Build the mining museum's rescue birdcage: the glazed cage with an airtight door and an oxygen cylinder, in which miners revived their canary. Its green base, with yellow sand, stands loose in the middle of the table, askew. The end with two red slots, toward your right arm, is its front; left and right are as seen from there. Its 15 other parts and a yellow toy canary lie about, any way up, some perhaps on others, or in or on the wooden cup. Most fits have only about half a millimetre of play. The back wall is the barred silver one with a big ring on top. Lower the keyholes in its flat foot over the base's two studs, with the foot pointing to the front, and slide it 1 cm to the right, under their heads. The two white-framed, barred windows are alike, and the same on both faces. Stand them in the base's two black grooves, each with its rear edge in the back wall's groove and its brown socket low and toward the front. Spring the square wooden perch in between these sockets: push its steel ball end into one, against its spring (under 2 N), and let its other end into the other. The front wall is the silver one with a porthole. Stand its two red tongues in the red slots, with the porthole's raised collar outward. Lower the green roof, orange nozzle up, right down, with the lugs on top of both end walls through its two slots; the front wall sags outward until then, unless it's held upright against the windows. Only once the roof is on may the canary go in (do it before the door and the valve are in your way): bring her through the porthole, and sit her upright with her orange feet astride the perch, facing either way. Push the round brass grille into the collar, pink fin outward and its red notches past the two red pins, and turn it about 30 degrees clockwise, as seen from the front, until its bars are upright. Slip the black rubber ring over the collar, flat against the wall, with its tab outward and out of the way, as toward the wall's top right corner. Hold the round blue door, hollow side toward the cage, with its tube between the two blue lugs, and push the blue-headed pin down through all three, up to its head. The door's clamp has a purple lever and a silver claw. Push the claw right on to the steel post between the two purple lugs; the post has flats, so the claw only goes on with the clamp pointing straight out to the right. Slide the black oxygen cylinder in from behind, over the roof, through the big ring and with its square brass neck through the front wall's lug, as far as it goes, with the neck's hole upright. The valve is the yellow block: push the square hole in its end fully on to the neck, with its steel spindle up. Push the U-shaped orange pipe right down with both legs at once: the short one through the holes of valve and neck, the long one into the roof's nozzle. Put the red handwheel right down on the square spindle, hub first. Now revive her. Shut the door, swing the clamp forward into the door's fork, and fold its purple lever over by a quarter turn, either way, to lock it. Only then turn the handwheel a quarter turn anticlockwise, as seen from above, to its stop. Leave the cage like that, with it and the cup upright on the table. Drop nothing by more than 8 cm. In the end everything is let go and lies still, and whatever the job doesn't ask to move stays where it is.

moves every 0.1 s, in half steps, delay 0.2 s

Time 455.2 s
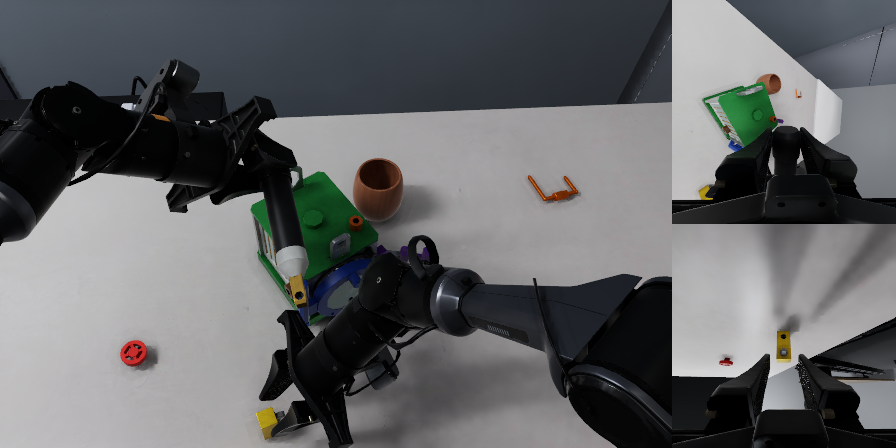C554 R482668302441577475537498407038 L485618352568563538565424510035

R490522497
R490520497
R490520497
R492518497
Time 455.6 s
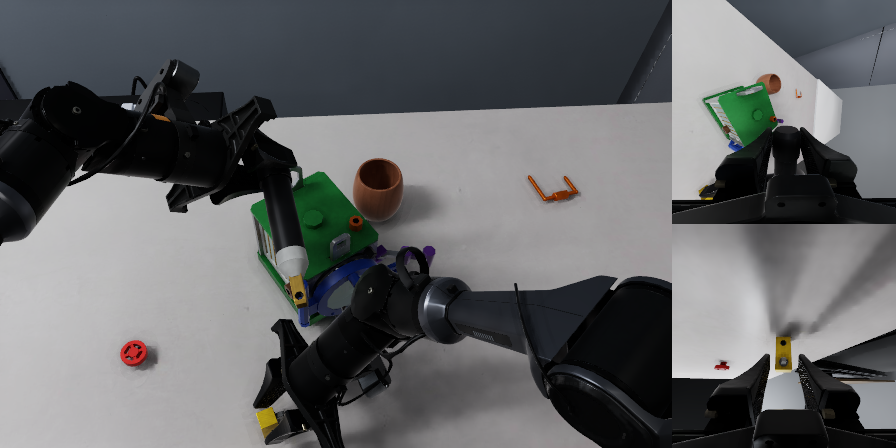C554 R480671301441577475538498407038 L485618352568563538565424510035

R492516497
R492514497
R494510498
R496506500
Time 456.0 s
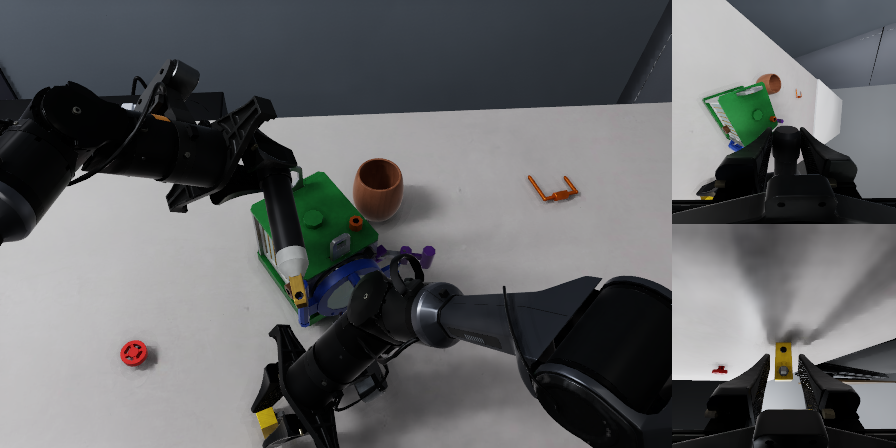C554 R479674300441577475538498407038 L485618352568563538565424510035

R496504500
R496504500
hold
hold
hold
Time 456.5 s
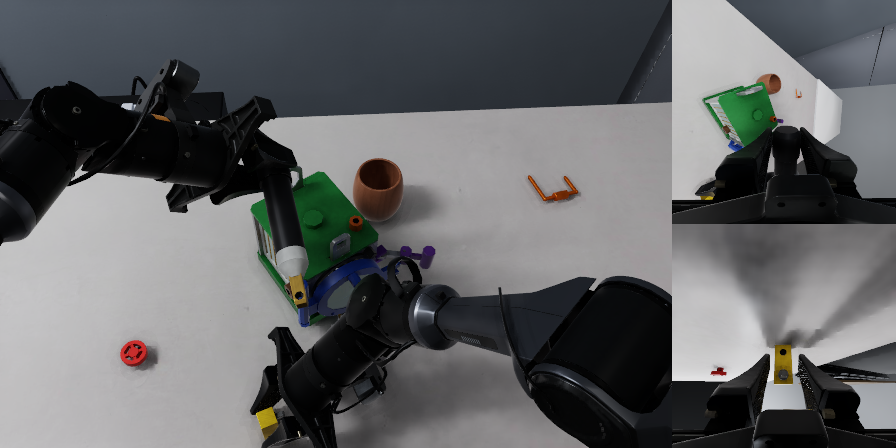C554 R479675300441577475538498407038 L485618352568563538565424510035

hold
hold
hold
hold
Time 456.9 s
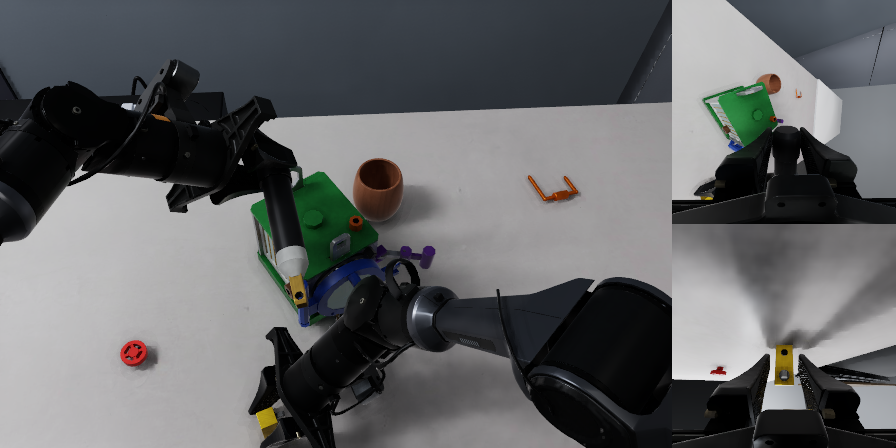C554 R478675300441577476538500408038 L485618352568563538565424510035

R502500498498498500462 L498482480502496500490
R502500500498498500462 L493462461504492498490
R502490500498498500478 L476448468508478499490
R502478500500498500481 L463444489510466499490
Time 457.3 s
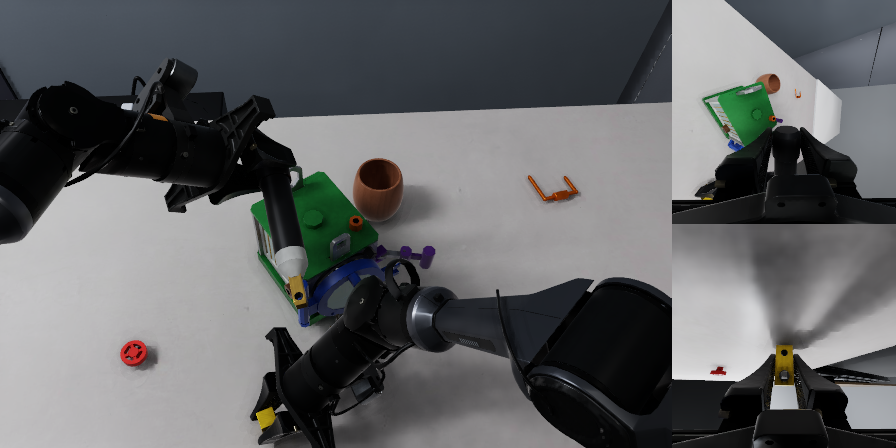C554 R478675300441577476538500408021 L485616350568562539564424510035

R506460502502496500481 L451460530512460501490
R507440507506494498481 L445476560510458501490
R509432509510494501490 L451488566508464501490
R515430515516490499490 L450492574508466501490
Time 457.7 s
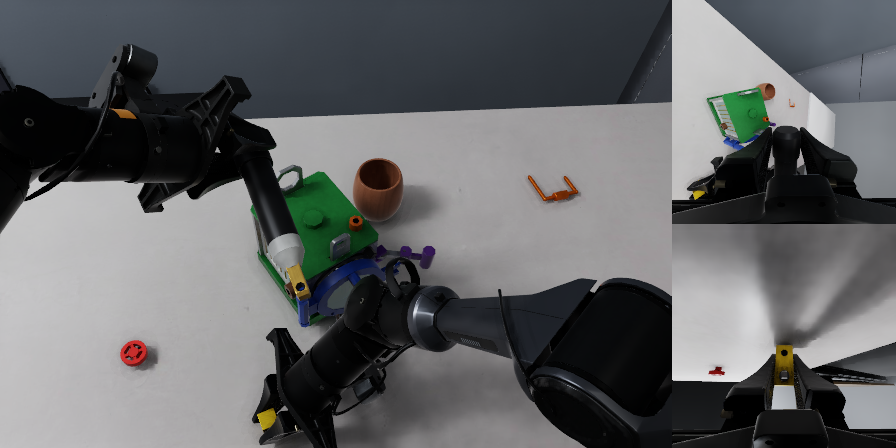C554 R479674300442578475539500408020 L480606349562559552561422515035

R521432520520486498490 L447498584508466501490
R526432522523482494490 L445502590508466501490
R521448518516486495490 L458504569506474500490
R521452518518488495490 L458508569506476500490
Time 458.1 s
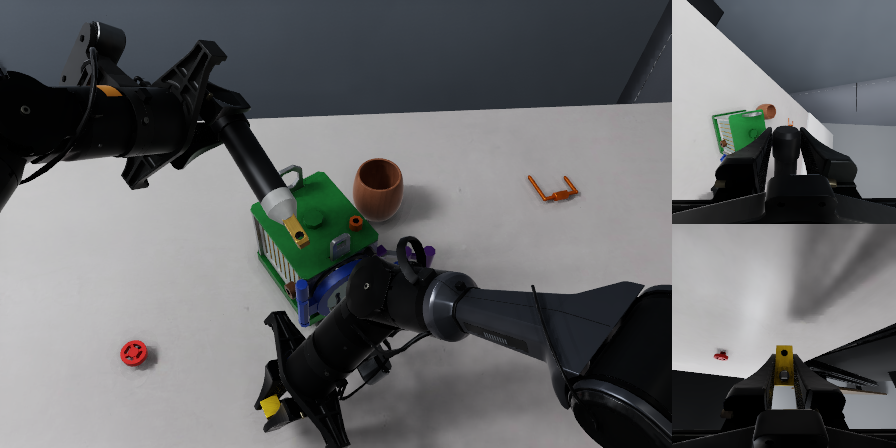C554 R481666301444580477544505410020 L474603357553557563558421522035

R525452518520486496490 L456510575506474500490
R528446522525484494490 L449512586508472501490
R521454520518488497490 L459510567506478500490
R522456520518488495490 L455514567506478500490
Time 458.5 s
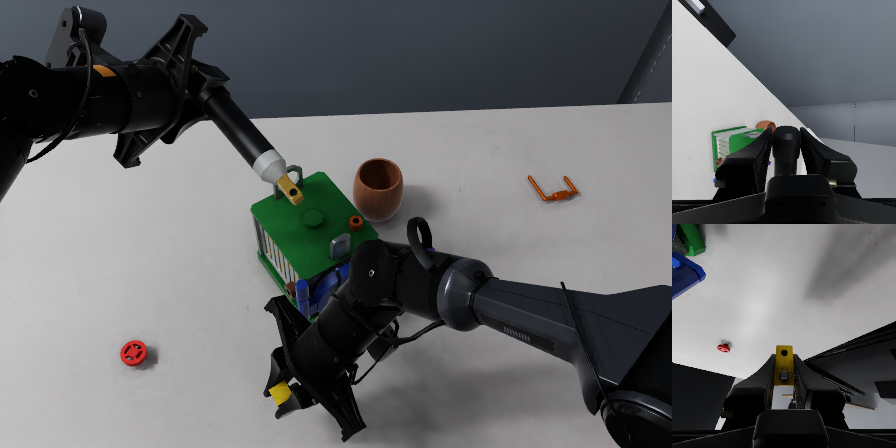C554 R484660303449584480552512416020 L468604367545555570554420528035

R524454520520486496490 L450518570506476500490
R528450522525484494490 L447522580506474500490
R522458520520488496490 L457518563506480500490
R522460522520488496490 L457526561504480500490
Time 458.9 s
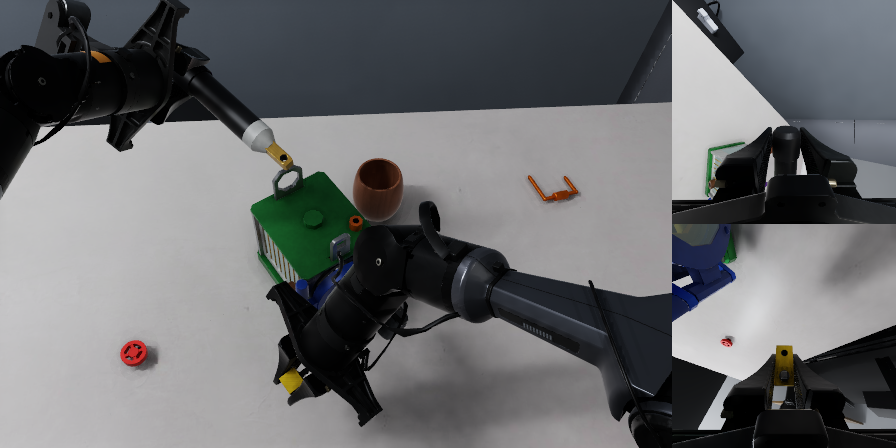C554 R488654305454587485561519423020 L460606379536554576549419534035

R524458522522486496490 L453534564504480500490
R528454524526482496490 L448540570504478500490
R522462522522486498490 L460532555504482502490
R524464522522486496490 L462542547500484502490
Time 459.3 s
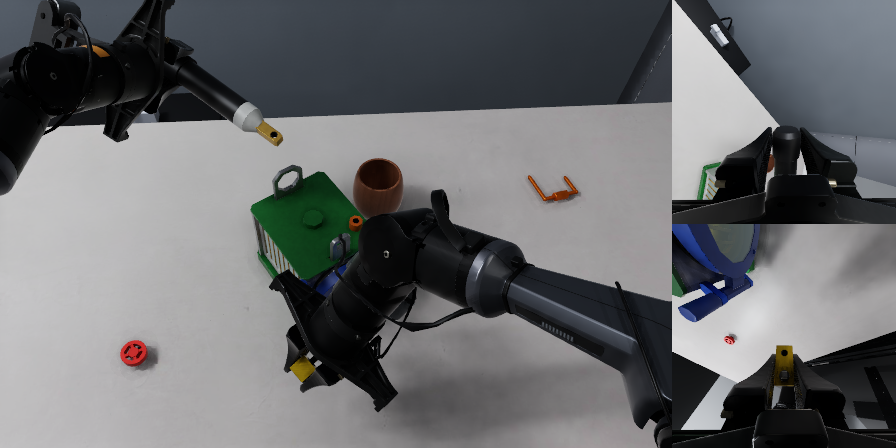C554 R490651307457589489566523428020 L455610387530554579545419538035

R526462522524484496490 L460550545498484500490
R530458524529480494490 L458564547494484500490
R522464522522486496490 L467548537498488500490
R524464524522486496490 L476556522492490501490
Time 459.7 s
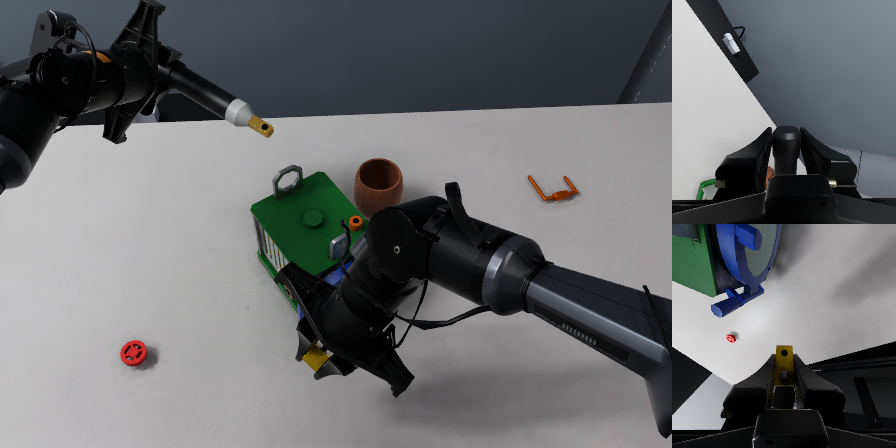C554 R494647310460592495573529439020 L448619394523556579540420545035

R526462524524484496490 L483564513488492501490
R530458526529480494490 L485578509484492499490
R522464522522486496490 L489562507488494501490
R528462524526484496490 L502566496486500501490
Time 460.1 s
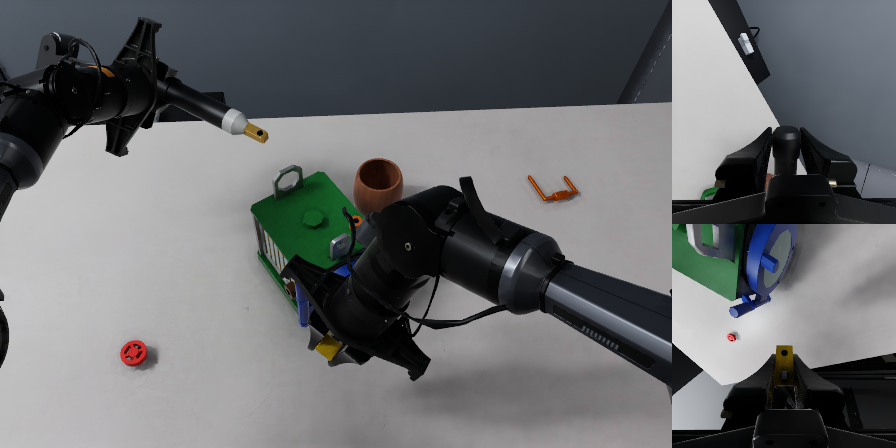C554 R498644312463593501579532448020 L445629397520561577536423553035

R534458529531480494490 L517574487482506501490
R530462526529482494490 L519566487484508501490
R536460529533480493490 L531556494488512501490
R540458531535478493490 L536540503494514502490
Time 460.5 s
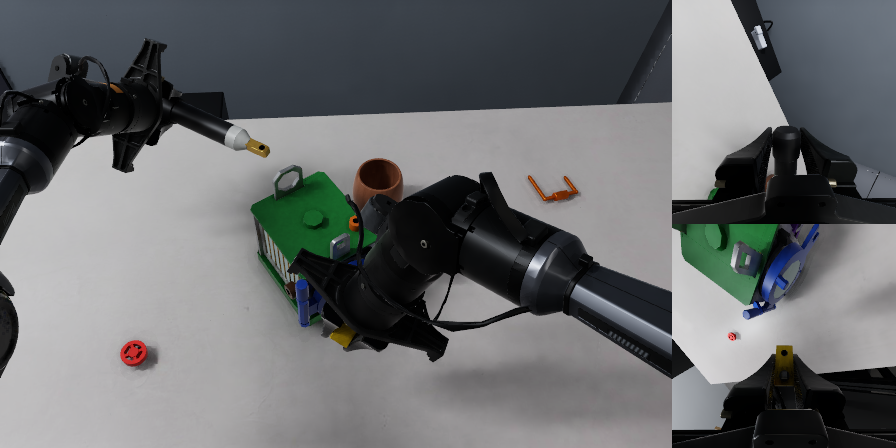C554 R502640314465593508585535461020 L445638396520567571534427559035

R532462527529482494490 L532526505498512502490
R528462526528484496490 L522514506500506502490
R526464526526484496490 L512506505
R526464526526486496490 L506504504
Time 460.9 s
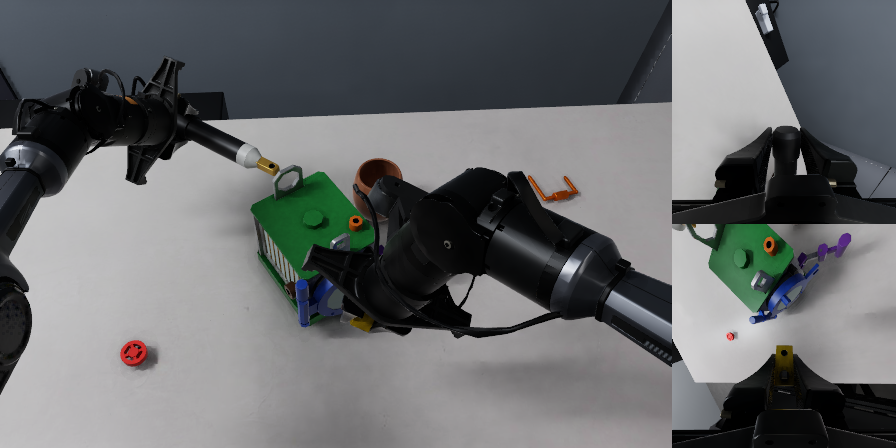C554 R506636317468593516590535475020 L449644396525570567537429560035

R524466524524488496490 L504506504
R519472520518492497490 L504508502
R515472519518492499490 L504508502
R515472519518492499490 L502508502
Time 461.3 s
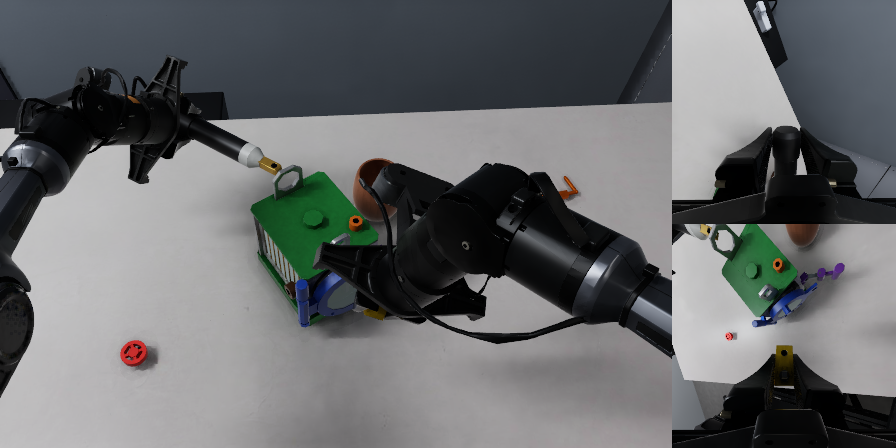C554 R509633319469592522593535486020 L450643396525570567538429560035

R517470519518492499490 L502506502
R517470519518492499490 L500502504
R517472517516494499490 L498500504
R513476515514496499490 L498498504
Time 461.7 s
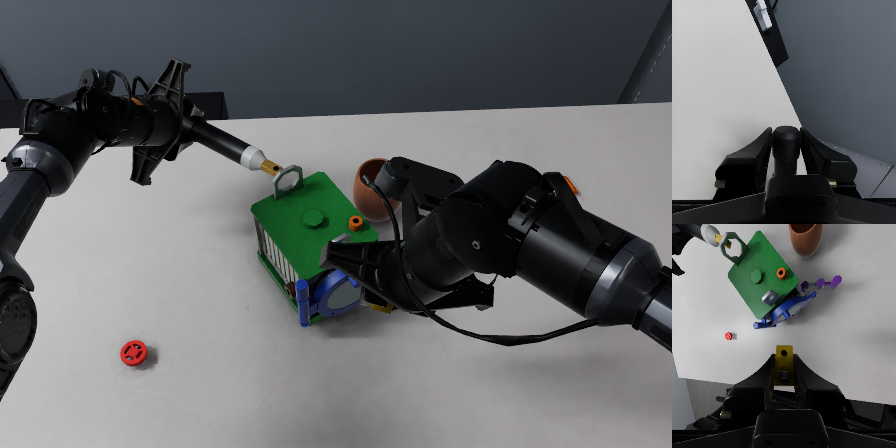C554 R511631320469592525594534492020 L450644396525571566539430560035

R509480513512500501490 L498496502
R507482513510500501490 L498496502
R505482512510500503490
R505482512508500503490
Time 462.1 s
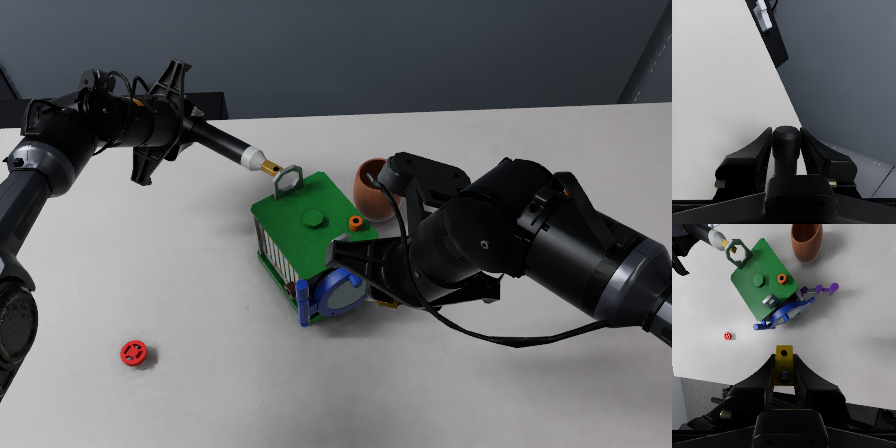C554 R512630321469591527594533495020 L450645396525570567539430560035

R505482510508500503490
R503484508508500503490
R502488506
R500494504
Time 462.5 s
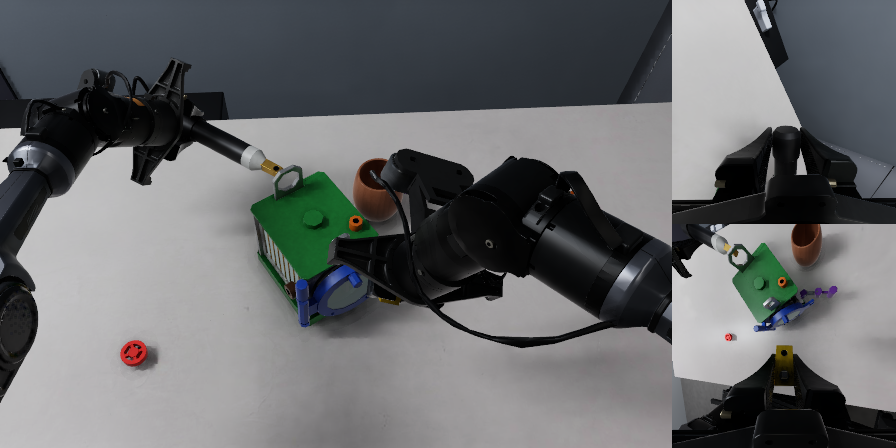C554 R513629322468590529594534496020 L450645396525570567539430560035

hold
hold
hold
L508500503500506502490
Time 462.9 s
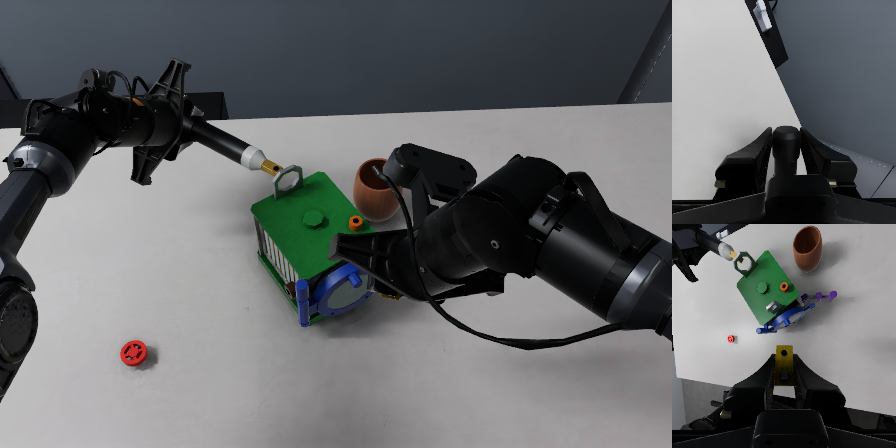C554 R513628322468590531594535497020 L450645396525570567539430560035

L518498503500512502490
L532500505498522504490
L546506504496528502490
L554508500492532501490
L558510501492532501490
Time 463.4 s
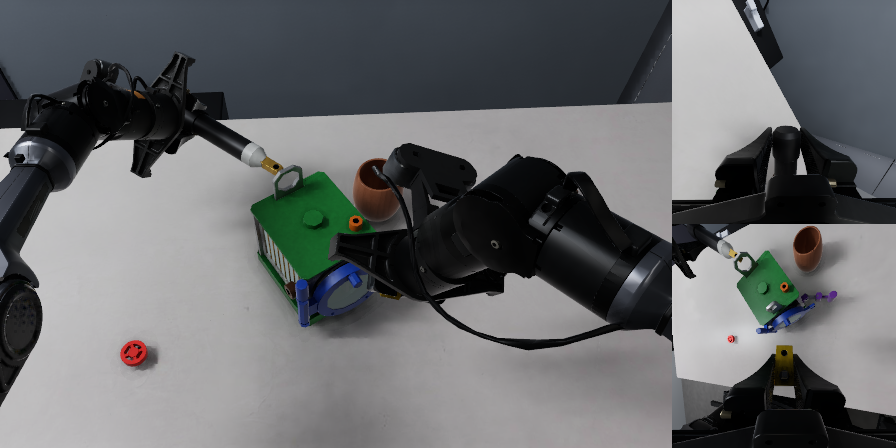C554 R513628322468590531594535497020 L452643398527569567544429556035

L558510499492532503490
L554508496492530503490
L541510493492522501490
L535510487494518500490
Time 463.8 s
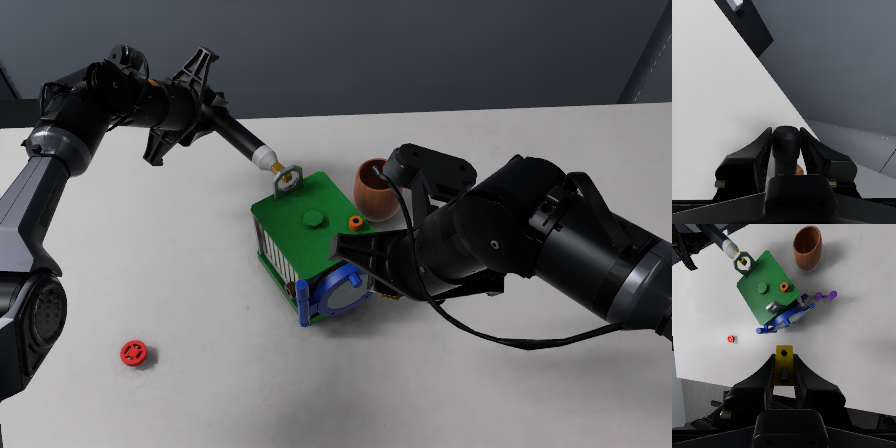C554 R513628322468590531594535497020 L459643400536571561554431549035

L531510486494516500490
L527508488494512498490
L527508486494512498490
L527508484494510498490
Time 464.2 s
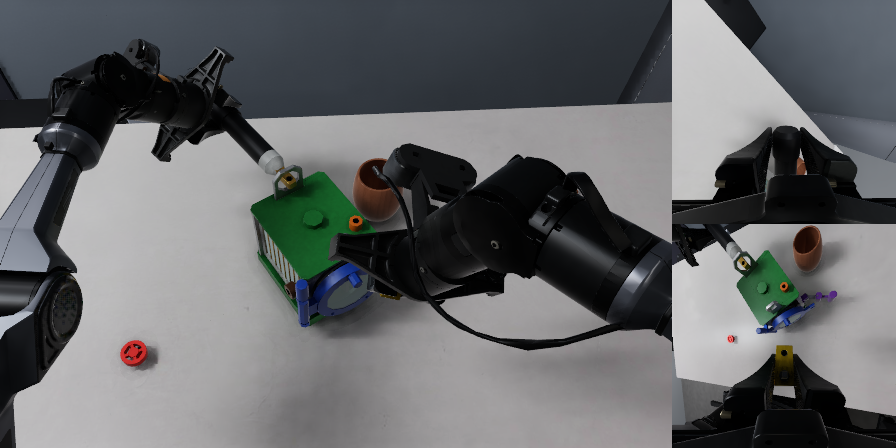C554 R513628322468590531594535497020 L463643400540572557558432545035

L527508484496510498490
L527508484496510498490
L527508484494512500490
L521506488494508500490
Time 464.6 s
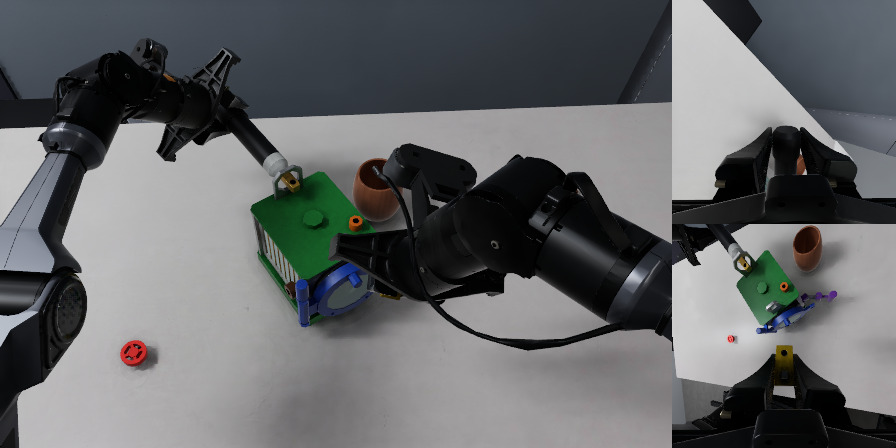C554 R513628322468590531594535497020 L466643399542572555560432543035

L517508487494506498490
L513508489494504498490
L511510491494504500490
L511510491494504498490
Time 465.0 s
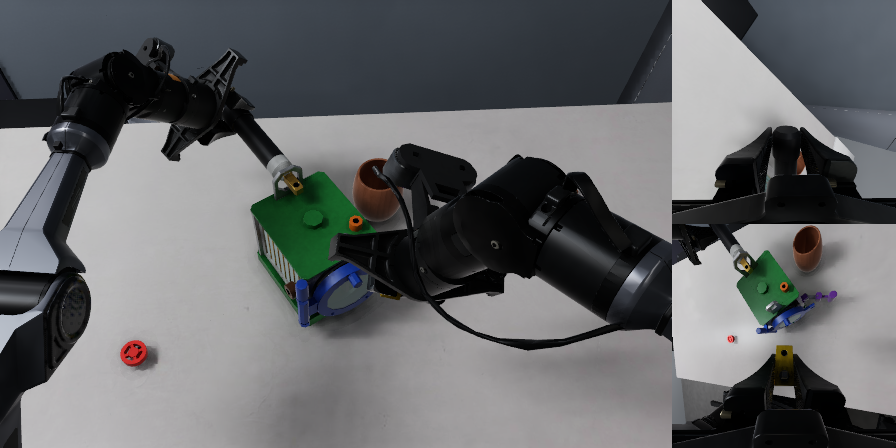C554 R513628322468590531594535497020 L467643399544572554561432541035

L509508491494504498490
L509508491
L506506494
L504502496
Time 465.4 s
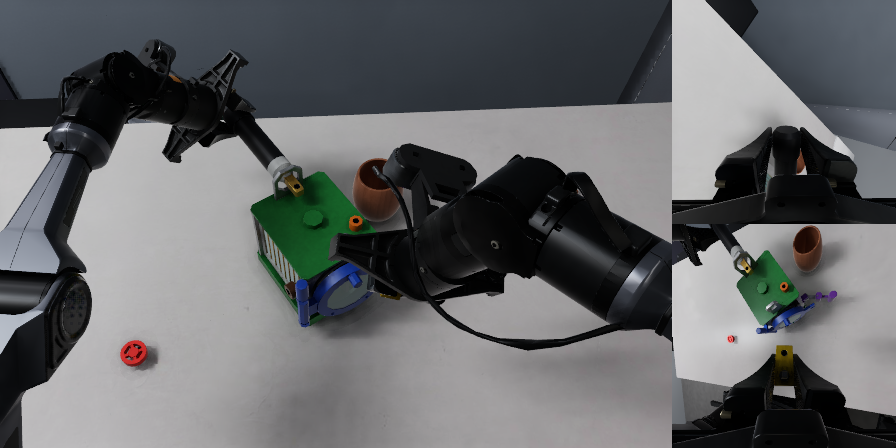C554 R513628322468590531594535497020 L468643398544572553561432542035

L502502498
hold
hold
hold
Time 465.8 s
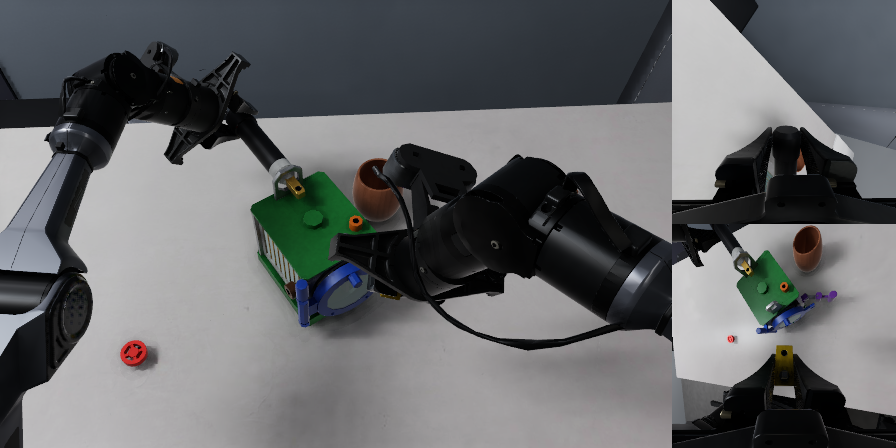C554 R513628322468590531594535497020 L469644397545573552561433542035

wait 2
L502500498
L502500496
L505500492500500502490
L505498490500500504490
L507494489
L507494489500500504490
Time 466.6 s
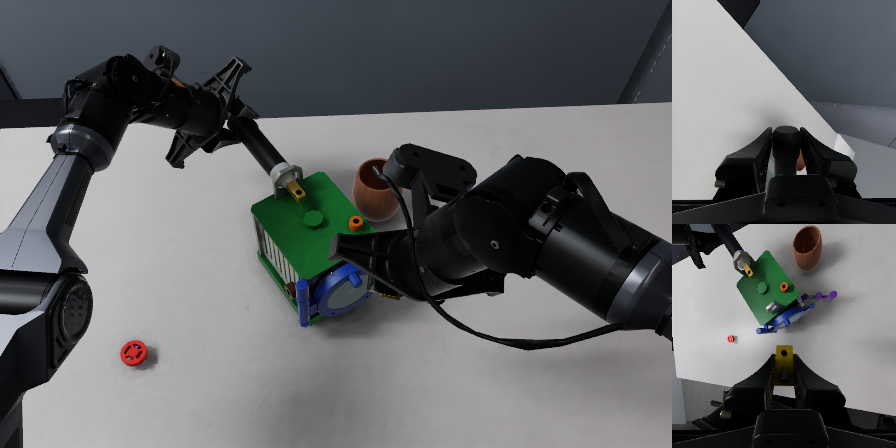C554 R513628322468590531594535497020 L469645396545574550561433543035

L507498487
L507498485500498506490
L510498479
L512496477
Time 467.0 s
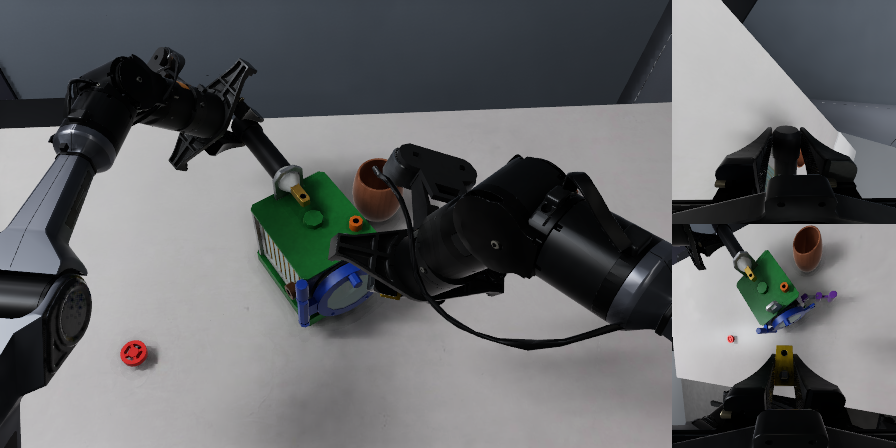C554 R513628322468590531594535497020 L471645394546574549562434543035

L514496475
L514496475
L514498475
L514498475
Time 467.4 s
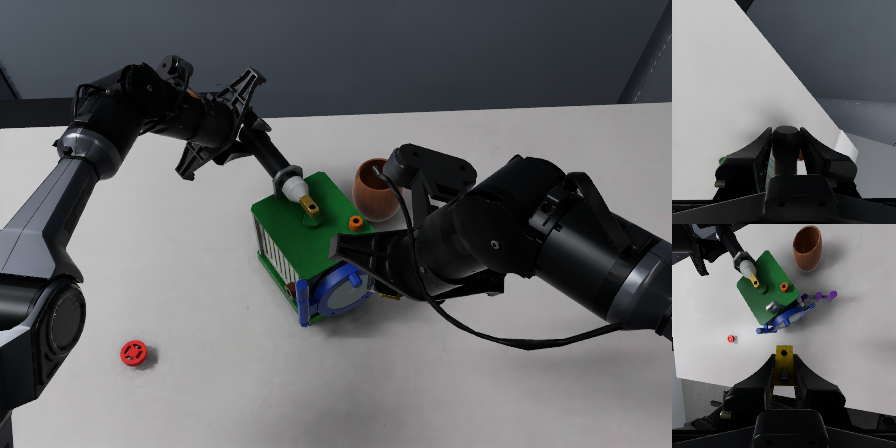C554 R513628322468590531594535497020 L474645390545575548562435543035

L509498485
L509498487
L507498487
L509498485
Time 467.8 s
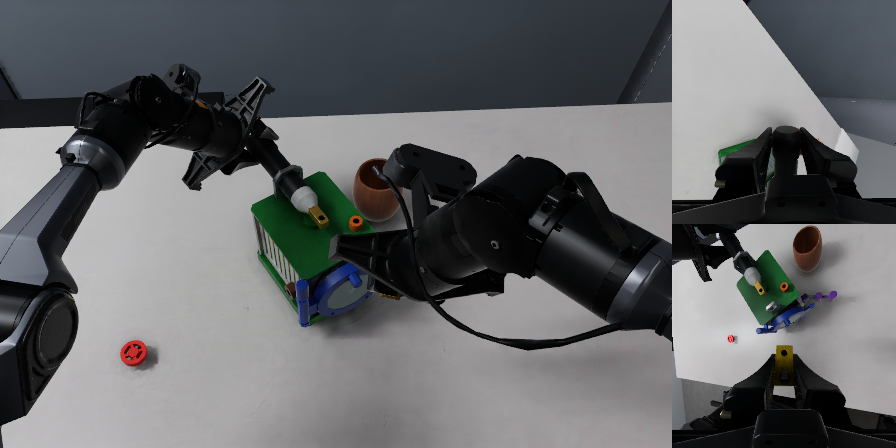C554 R513628322468590531594535497020 L476644386544575549563435543035

L509500485
L509500487
L505500490
L505500490
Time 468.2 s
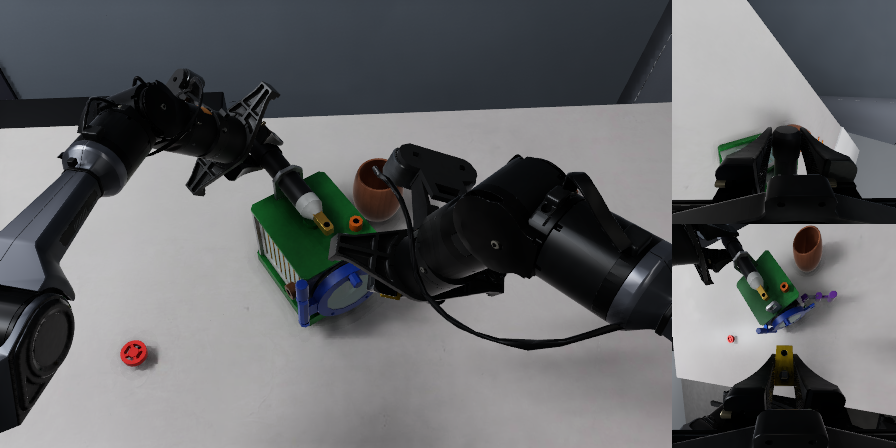C554 R513628322468590531594535497020 L478644383544575549563435543035

L505500490
L503500492
hold
hold
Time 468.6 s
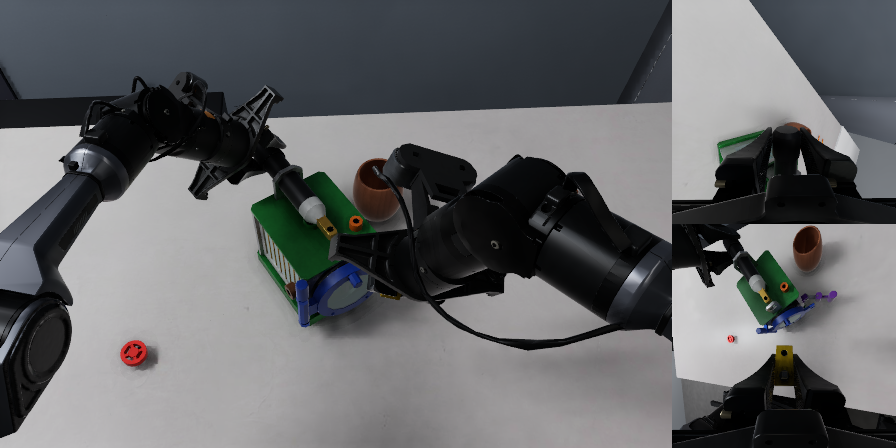C554 R513628322468590531594535497020 L479644382544575549563435543035

hold
hold
hold
hold
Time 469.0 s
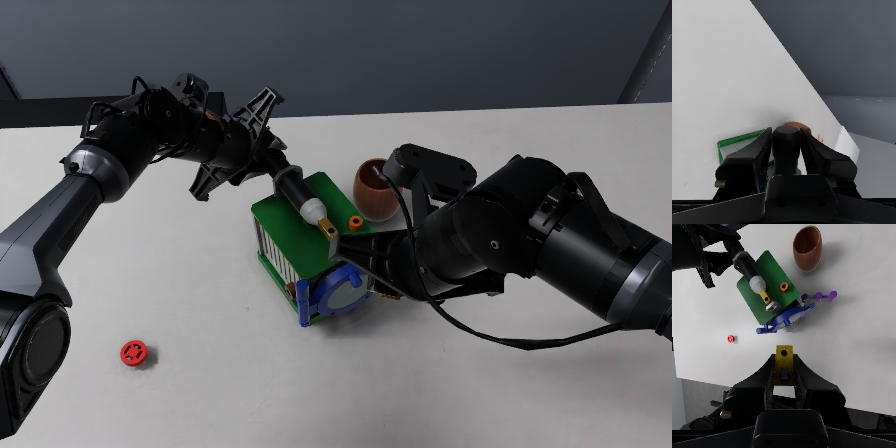C554 R513628322468590531594535497020 L479644381544575550563435543035

hold
hold
hold
L500500500
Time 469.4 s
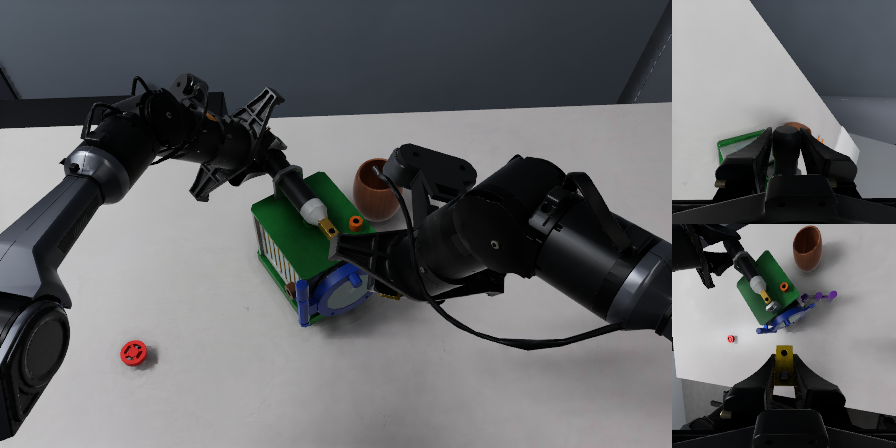C554 R513628322468590531594535497020 L479644381543575550563435543035

L502498498
L504498496
L504498494
L504498494
L504498494
L504498494
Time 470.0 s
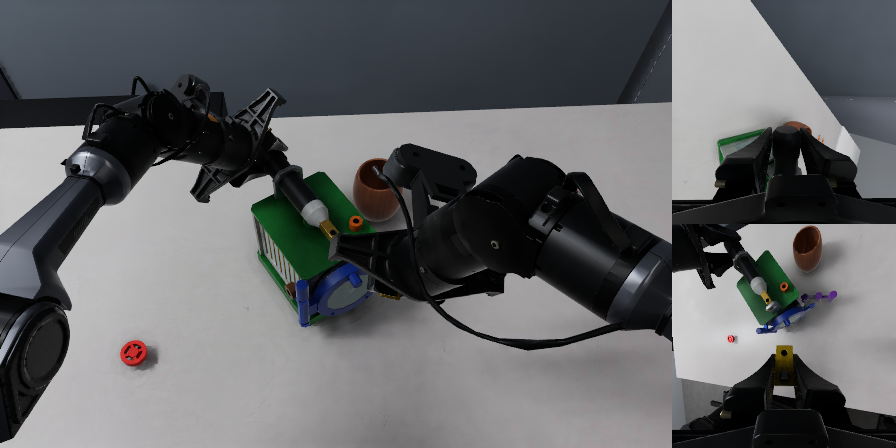C554 R513628322468590531594535497020 L480644381543575550563435543035

L504498494
L504498494
L504498494
L504498496
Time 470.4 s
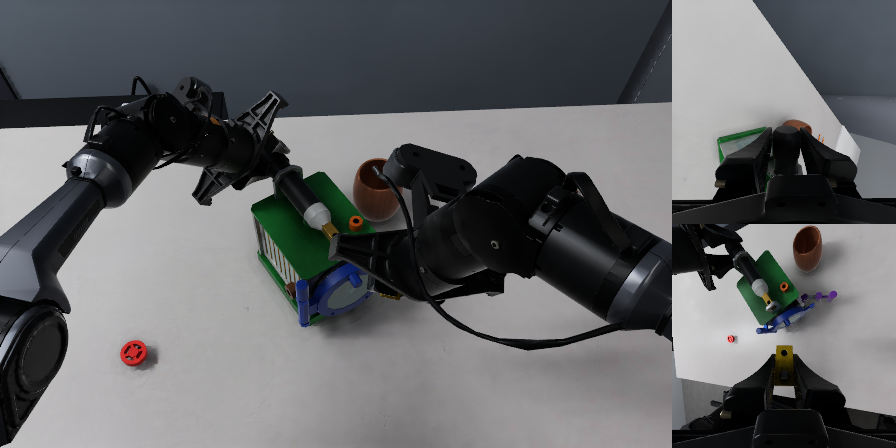C554 R513628322468590531594535497020 L480644380543575550563435543035

L502498496
hold
hold
hold
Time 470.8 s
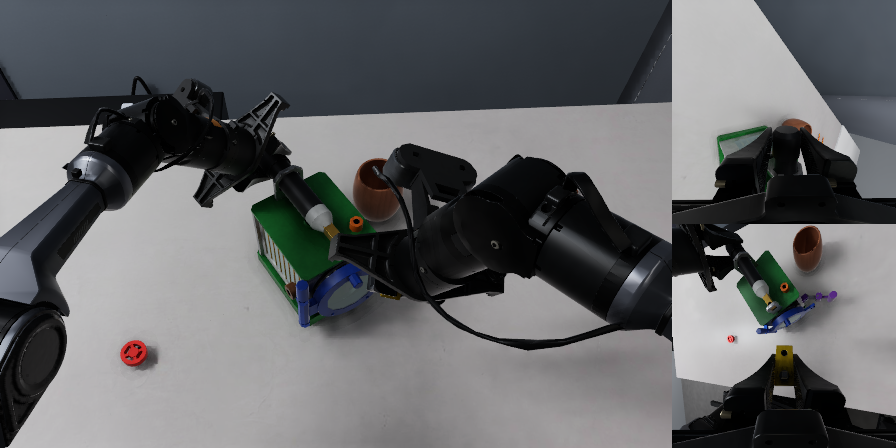C554 R513628322468590531594535497020 L481644379543575550563435543035

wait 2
L502498498
L504498496
L504500494
L507500493
L507500491
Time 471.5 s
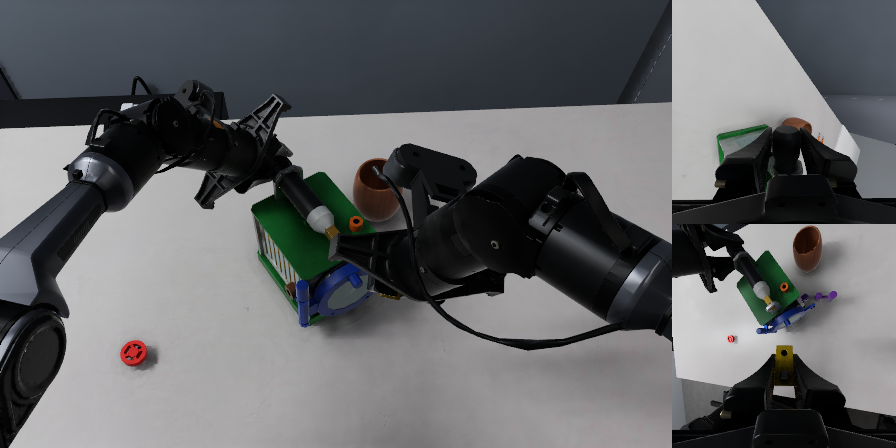C554 R513628322468590531594535497020 L481644378543575550563435543035

L507500491
L507500491
L507500491
L505500492
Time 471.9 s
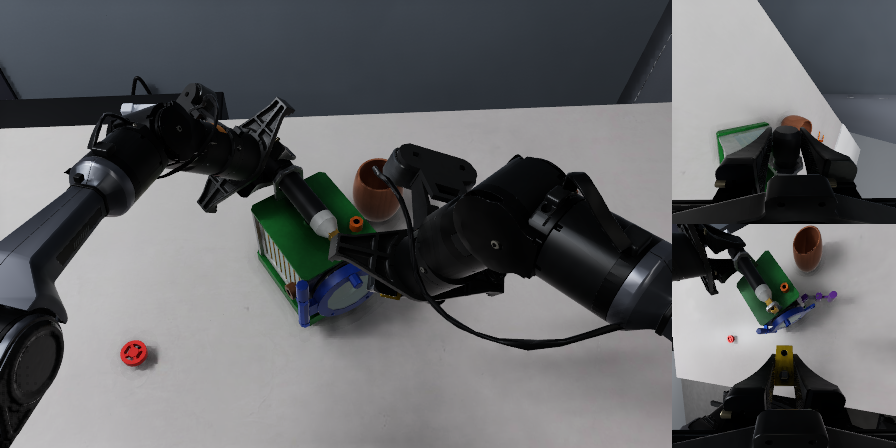C554 R513628322468590531594535497020 L482644377543575550563435543035

L504500494
L504500496
L504500496
L504502496
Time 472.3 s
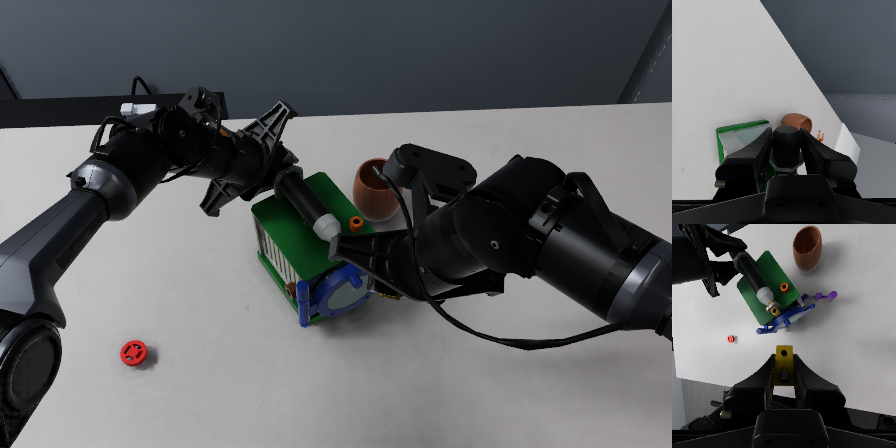C554 R513628322468590531594535497020 L483644375543575550563435543035

L504500496
L504500496
L504502496
L504502498
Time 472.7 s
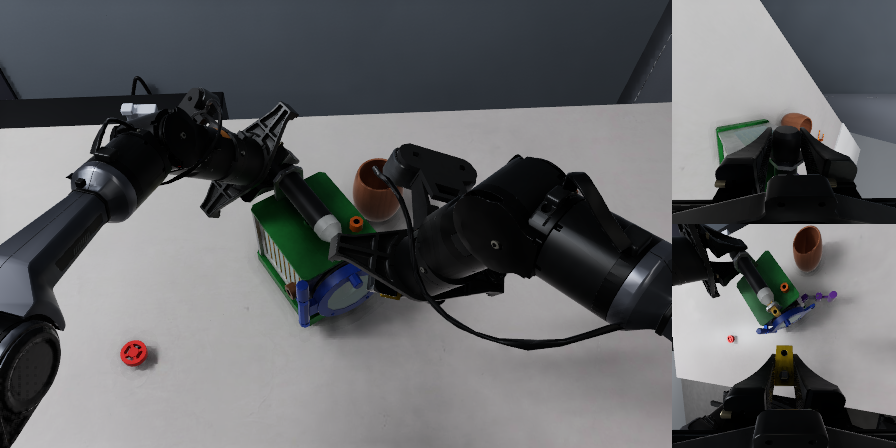C554 R513628322468590531594535497020 L483644375543575550563435543035

L504502498
L504502498
L504502498
L504502498
L504502498
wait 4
R500504502506496496490
R500510506512490495490
R499516508523482494490
R497518510531476492490
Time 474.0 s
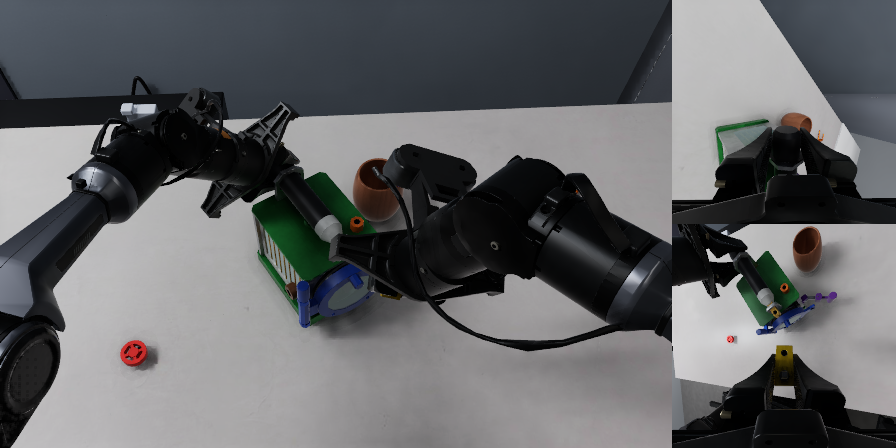C554 R513629323468589531594534498020 L484644375543575551563435543035

R495520512537474491490
R495520514539472491490
R495518514539472491490
R493516513539472491490
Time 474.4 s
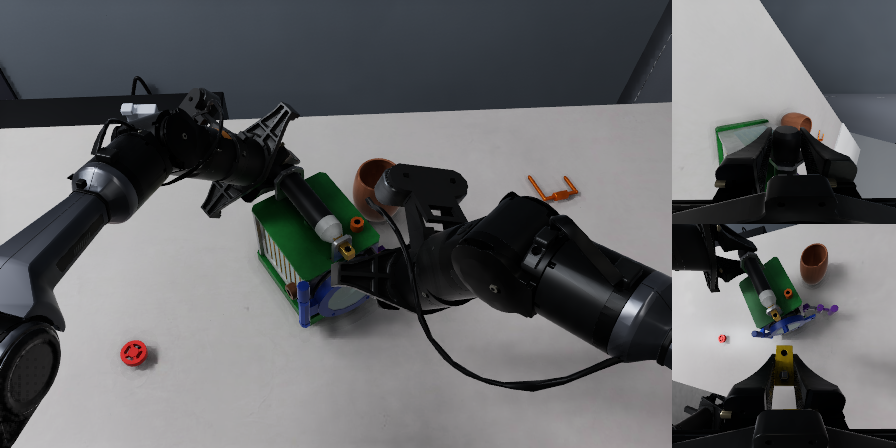C554 R513633324468585541595529514020 L484644375543575551563435543035

R493516513539472491490
R493518513539472491490
R493518511537472493490
R491516509535472493490
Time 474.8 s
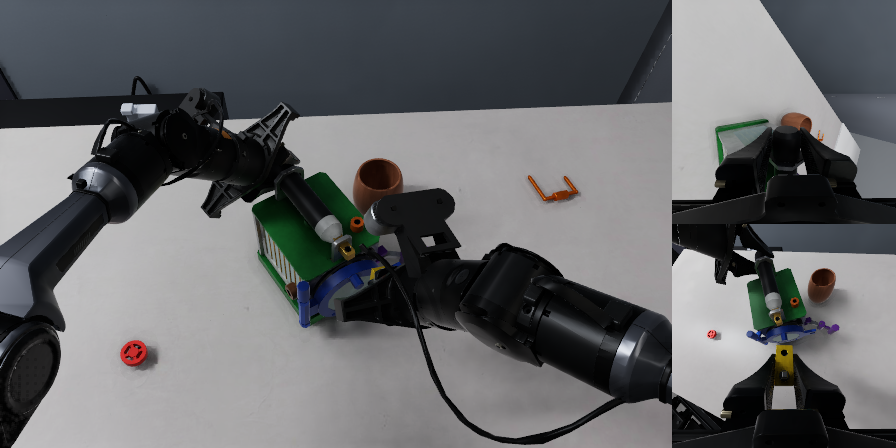C554 R513637326466579551593519532020 L484644375543575551563435543035

R491514509533476495490
R491512507531478494490
R485512513520484498490
R483514517512490499490
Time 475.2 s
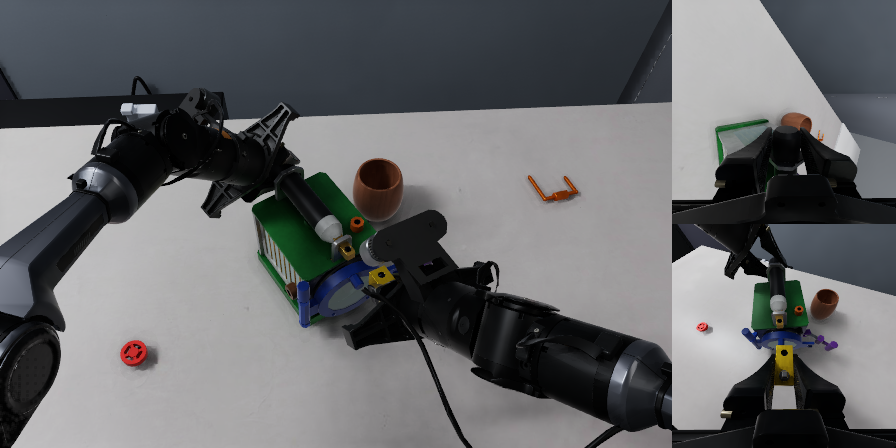C554 R514641329461568562587504549020 L484644375543575551563435543035

R482516519506494498490
R491516517
R495512518
R494510520
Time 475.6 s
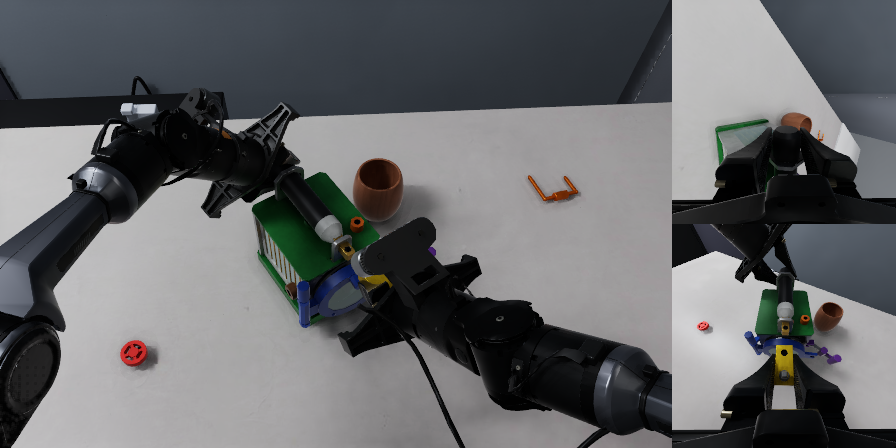C554 R511642331457563564583500556020 L484644375543575551563435543035

R492508521
R492508523
R492506519
R495504516
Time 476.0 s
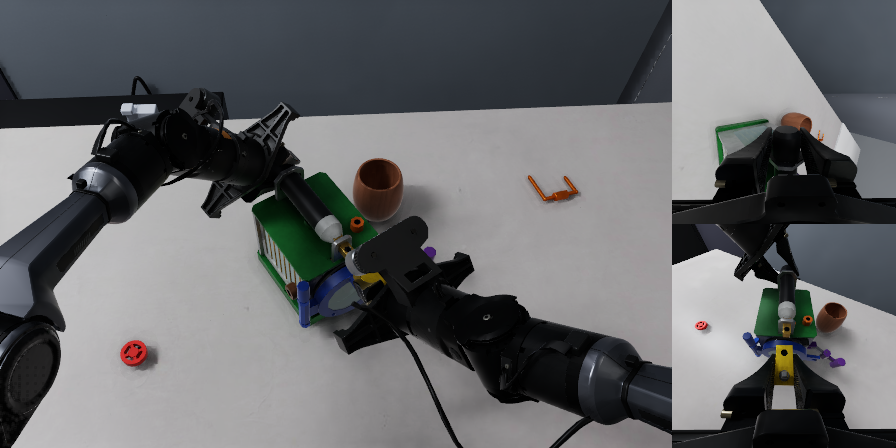C554 R509644332456563564582500557020 L484644375543575551563435542035

R499502512
R501502510
R501502508
R501502508
